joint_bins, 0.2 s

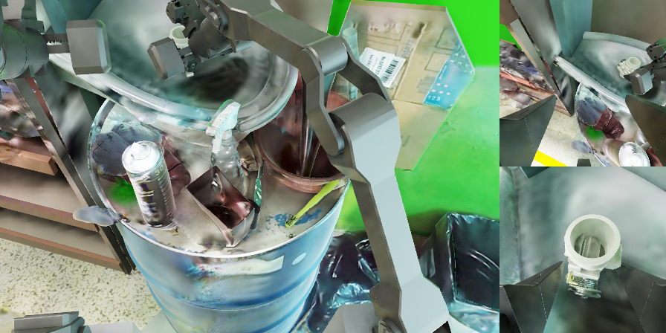R joints 27 132 117 -35 -8 -2, 525 65 166, 50 42 -76, 55 -83 -10, 61. L joints 0 70 74 -43 -1 -1, 356 236 330, 77 2 -64, 3 -100 0, 86. Camera -119 10 717, 57 -6 -82, -8 -100 2

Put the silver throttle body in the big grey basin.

129 139 126 136 128 127 62 128 128 128 128 128 128 255
